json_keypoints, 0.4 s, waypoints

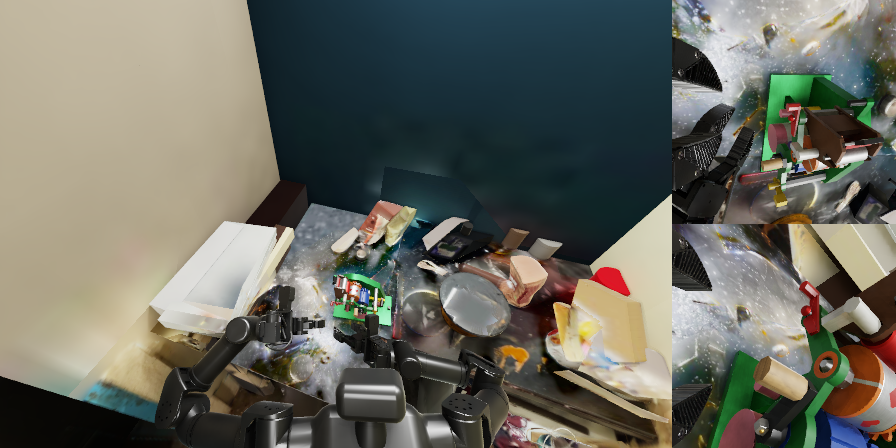R 406 43 80, 67 52 -53, 34 -85 -39, 82. L 364 144 217, 39 -52 -76, -22 -86 47, 37. Camera -75 76 1192, 70 -1 -71, -2 -100 0
{"right": {"points": [325.9, -19.3, 143.2, 388.8, 86.3, 99.7, 424.0, -0.9, 59.3]}, "left": {"points": [317.3, 205.8, 308.2, 357.8, 119.3, 230.1, 370.6, 168.2, 203.5]}}

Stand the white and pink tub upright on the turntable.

{"right": {"points": [323.4, -15.5, 144.6, 413.3, 76.0, 119.9, 428.6, -11.8, 67.2]}, "left": {"points": [317.2, 205.5, 308.5, 357.6, 118.9, 230.5, 370.4, 167.9, 203.8]}}
